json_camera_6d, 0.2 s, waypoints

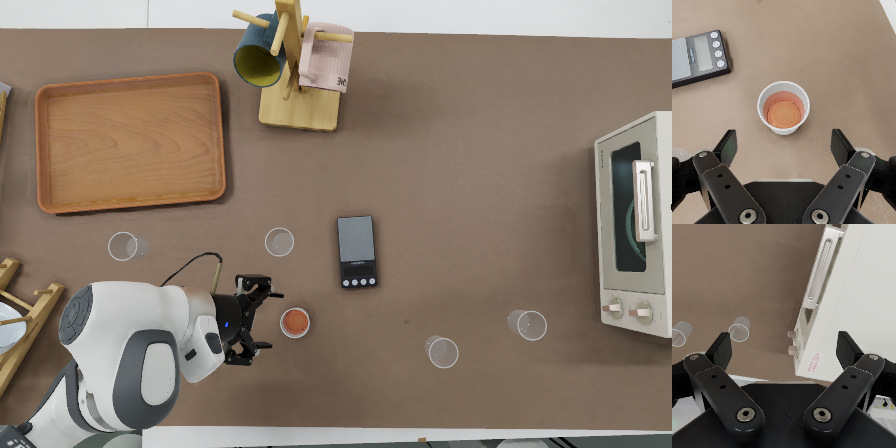R 434 -22 498, 4 17 98, 98 -22 0, 87. L -110 173 779, 56 20 80, -22 97 -8, 87. Camera 865, 0 -9 -100
{"right": {"position": [0.434, -0.022, 0.498], "rotation": [-0.215, -0.960, 0.179, 0.976, -0.219, -0.004], "gripper": 0.087}, "left": {"position": [-0.110, 0.173, 0.779], "rotation": [0.797, 0.132, -0.590, -0.223, 0.971, -0.083], "gripper": 0.087}}

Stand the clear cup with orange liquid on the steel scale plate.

{"right": {"position": [0.434, -0.022, 0.498], "rotation": [-0.215, -0.960, 0.179, 0.976, -0.219, -0.004], "gripper": 0.087}, "left": {"position": [-0.090, 0.180, 0.811], "rotation": [0.800, 0.134, -0.584, -0.228, 0.970, -0.089], "gripper": 0.088}}
